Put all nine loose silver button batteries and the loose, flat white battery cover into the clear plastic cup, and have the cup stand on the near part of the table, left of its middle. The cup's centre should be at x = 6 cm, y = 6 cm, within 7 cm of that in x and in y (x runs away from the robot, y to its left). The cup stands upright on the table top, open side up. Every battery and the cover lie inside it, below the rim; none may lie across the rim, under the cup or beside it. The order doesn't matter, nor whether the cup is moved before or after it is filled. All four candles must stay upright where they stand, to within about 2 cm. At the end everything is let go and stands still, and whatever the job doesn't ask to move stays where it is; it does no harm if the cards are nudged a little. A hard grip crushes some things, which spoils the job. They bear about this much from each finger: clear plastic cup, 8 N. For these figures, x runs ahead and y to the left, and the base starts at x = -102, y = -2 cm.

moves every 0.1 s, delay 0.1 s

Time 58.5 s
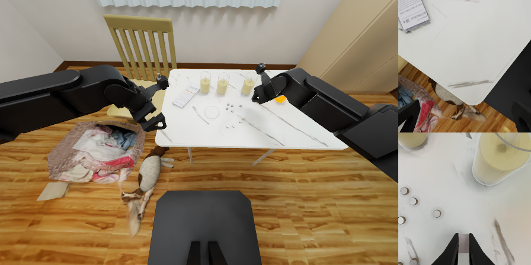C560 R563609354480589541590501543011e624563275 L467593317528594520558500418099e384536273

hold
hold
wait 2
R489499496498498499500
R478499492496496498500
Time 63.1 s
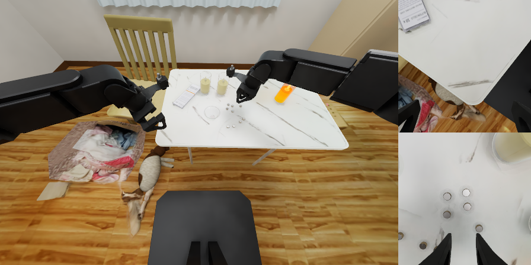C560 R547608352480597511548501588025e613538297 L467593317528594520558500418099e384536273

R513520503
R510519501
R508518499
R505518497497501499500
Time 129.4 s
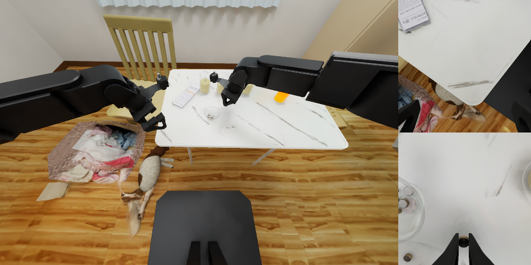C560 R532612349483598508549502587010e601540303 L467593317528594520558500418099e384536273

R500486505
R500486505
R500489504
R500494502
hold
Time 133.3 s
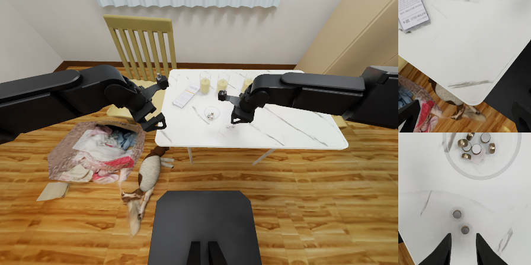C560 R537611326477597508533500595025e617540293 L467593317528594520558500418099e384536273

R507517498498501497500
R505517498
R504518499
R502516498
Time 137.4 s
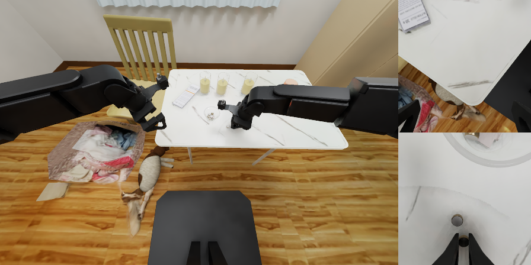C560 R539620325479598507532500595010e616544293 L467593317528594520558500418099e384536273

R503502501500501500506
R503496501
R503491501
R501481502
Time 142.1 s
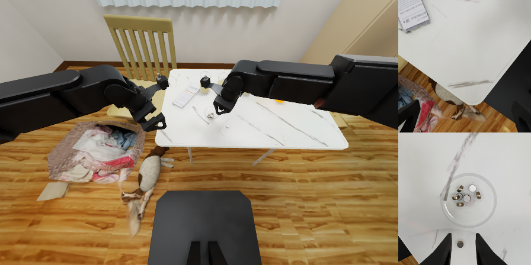C560 R524604332481598510547500588025e605540301 L467593317528594520558500418099e384536273

R521515479e519501488
R526516479499501498500
R519519486
R511523488
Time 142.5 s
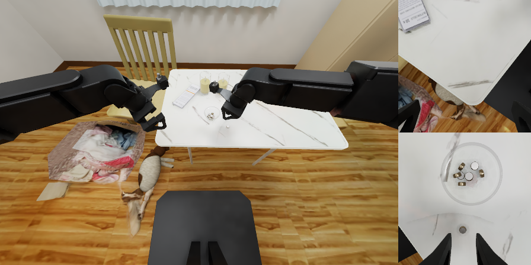C560 R530606327480597512549500587025e611540298 L467593317528594520558500418099e384536273

R509523491
R511520494
R512518495498501498500
R511516496498501498500
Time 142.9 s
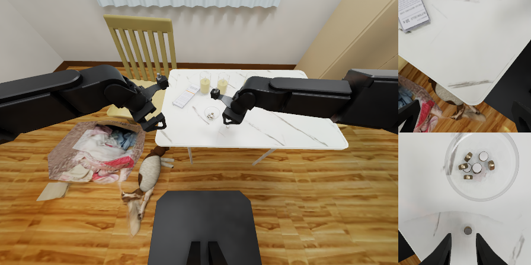C560 R530610325479597511548501588025e612542296 L467593317528594520558500418099e384536273

R510517498499502497500
R510518499499502497500
R508519498
R508518499
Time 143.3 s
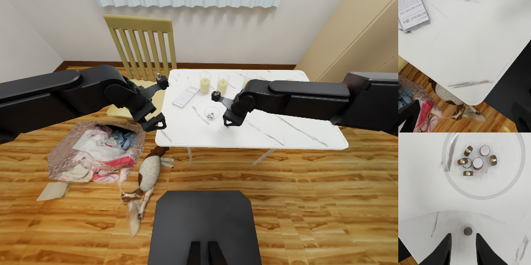C560 R531613325479597511548501587025e612543296 L467593317528594520558500418099e384536273

R507515499
R506512498
R505511498
R505510497
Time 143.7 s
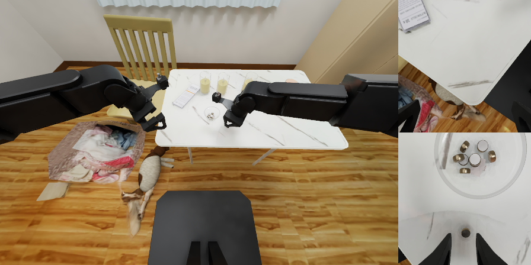C560 R532614325480597511549501587025e612544296 L467593317528594520558500418099e384536273

R505510497
R505510497
R504508498
R503504500
R501502500
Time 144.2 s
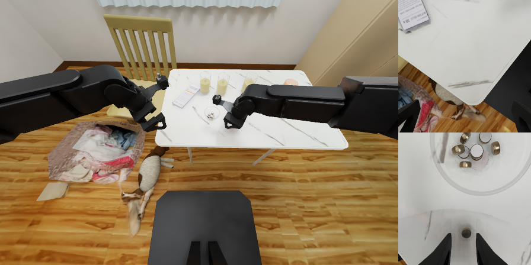C560 R533617324481598510549501587025e612545295 L467593317528594520558500418099e384536273

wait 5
R500504500
R500506500
R501506499
R500505500
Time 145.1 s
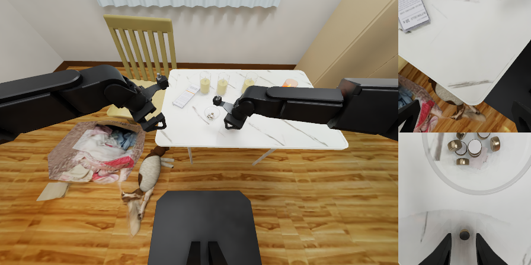C560 R534618324482598510550500587025e612545295 L467593317528594520558500418099e384536273

R499505500
R499507500
R498507499
R497505499
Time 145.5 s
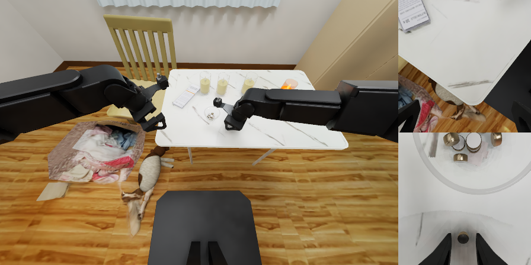C560 R534620325482598510550500587025e612546295 L467593317528594520558500418099e384536273

R498504499
R498505499
R498505499
R498504499
R498504499
R498504499
R498504499
R497501500
R495498501
R495500501
R494501500
R495502500500500501495
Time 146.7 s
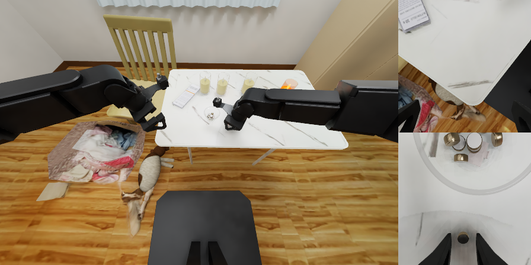C560 R534620325482598510549500587025e612546295 L467593317528594520558500418099e384536273

R495503500500499501495
R496503500500499501493
R497503500500500500493
R498503500499501499493
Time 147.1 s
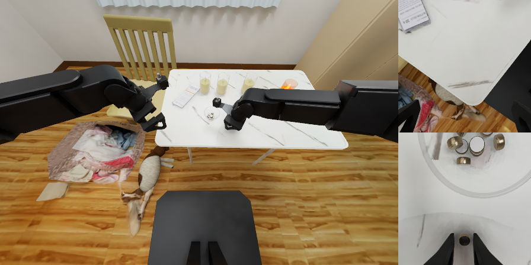C560 R533620325481598510548500587018e612546295 L467593317528594520558500418099e384536273

R498503500499501500494
R499502501500501500495
R500502501500501500495
R500502501500500500495
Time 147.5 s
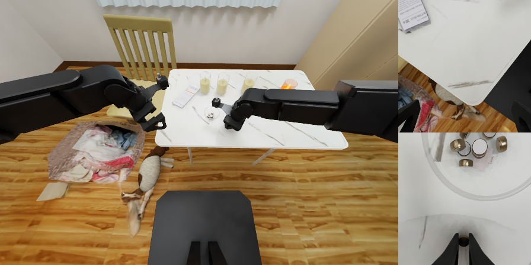C560 R533620324481598510548500587010e611546295 L467593317528594520558500418099e384536273

R500502501500500500495
R500502501500501500495
R500502501500501500506
R500496501
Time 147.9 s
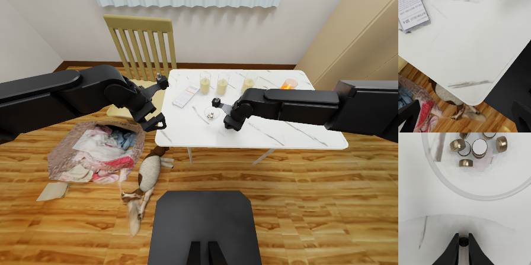C560 R533620324481598510549500587010e611546295 L467593317528594520558500418099e384536273

R500491501
R499481502
R496472502
R493468504
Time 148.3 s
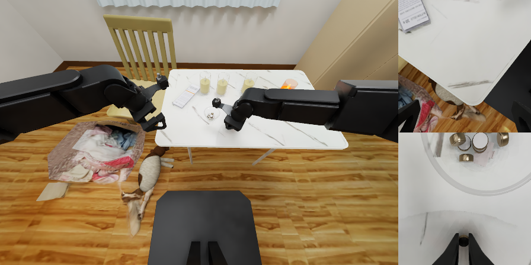C560 R533619323483598508549501587010e611546296 L467593317528594520558500418099e384536273

R492466508
R492473508
R491479506
R493486503
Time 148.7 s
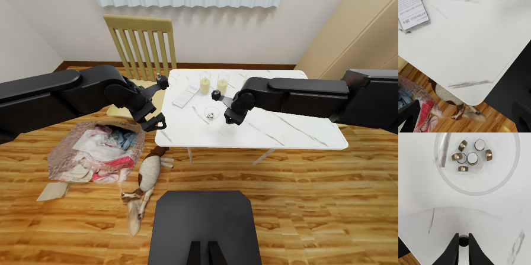C560 R532612325483598509550501587010e612542297 L467593317528594520558500418099e384536273

R493489502
R493490501
R493490501
R493490501
R494492501
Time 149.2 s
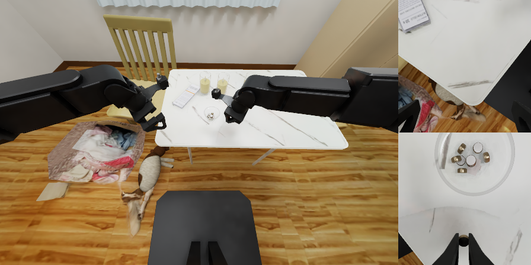C560 R532610326483598509550501587010e612542297 L467593317528594520558500418099e384536273

R496496500
R498498500
hold
hold
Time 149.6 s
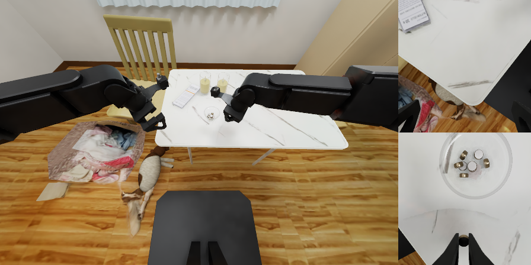C560 R531609326482598510549501587010e611541297 L467593317528594520558500418099e384536273

hold
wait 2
R491498506
R482496513
R473494522
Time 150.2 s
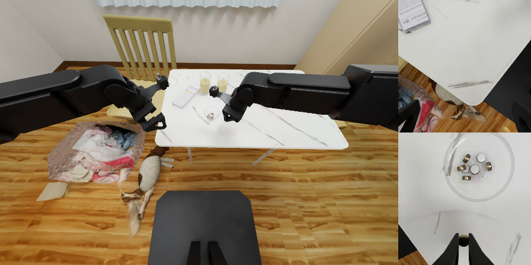C560 R528608326481598509548501588010e609541298 L467593317528594520558500418099e384536273

R474495527
R483498523
R489512518
R492526516
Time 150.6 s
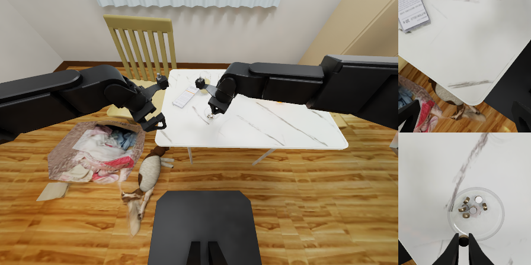C560 R517606333480597510547501588010e599541304 L467593317528594520558500418099e384536273

R497530511499502498500
R502528503498501497500
R508522501499502497514
R508514502500502498510
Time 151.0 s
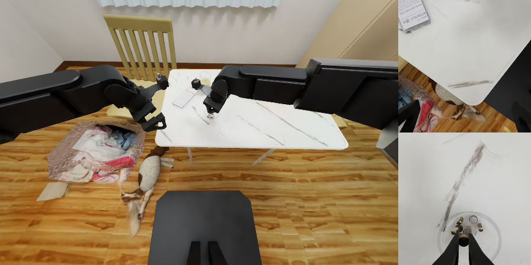C560 R514611337479597510548501588012e595543306 L467593317528594520558500418099e384536273

R506499502499500498505
R506489504
R509476502
R513464501
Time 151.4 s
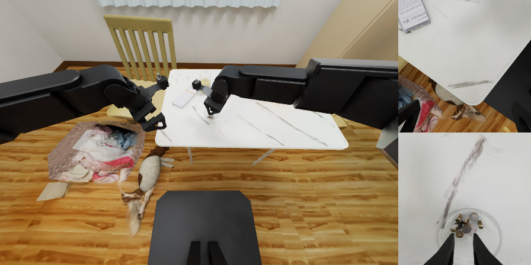C560 R515610337482598508548502588019e596542306 L467593317528594520558500418099e384536273

R521466493502501500540
R531475488502502500540
R526490487500501500527
R515496493499500500508e513486495
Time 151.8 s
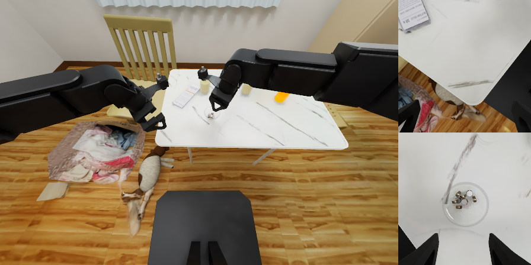C560 R521598334482598510548501587055e602536304 L467593317528594520558500418099e384536273

R509497497e506484499
R512497499501501497500
R512504497
R511507497
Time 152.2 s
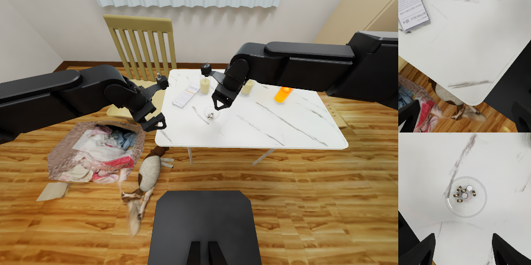C560 R522594333480597510548501588059e605531303 L467593317528594520558500418099e384536273

R509507499
R509507499
R509507499
R509507499
R507505499
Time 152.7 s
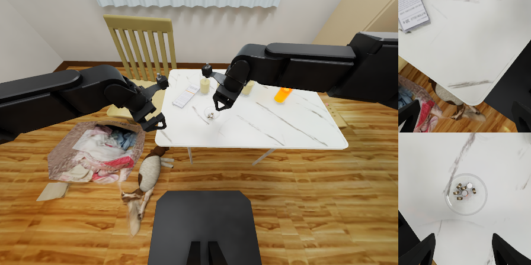C560 R523594333481598510549501587059e605531303 L467593317528594520558500418099e384536273

R504503500
R502502500
R501501500
hold
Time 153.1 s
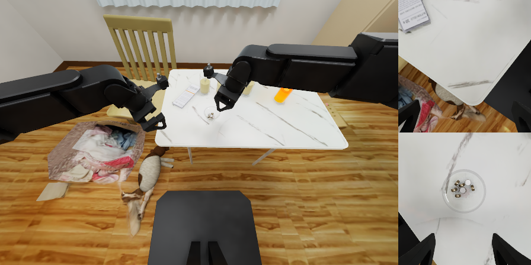C560 R524595333481598510549501587059e606531303 L467593317528594520558500418099e384536273

hold
hold
hold
hold
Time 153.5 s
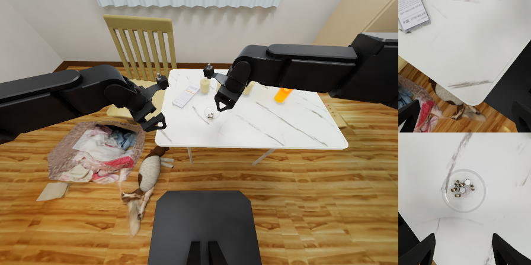C560 R525595333481598510549501587059e606531302 L467593317528594520558500418099e384536273

hold
hold
hold
hold
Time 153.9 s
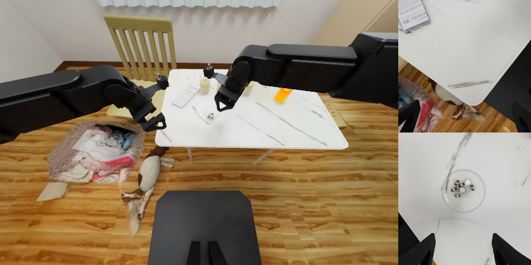C560 R525595333481598510549501587059e606531302 L467593317528594520558500418099e384536273

hold
hold
hold
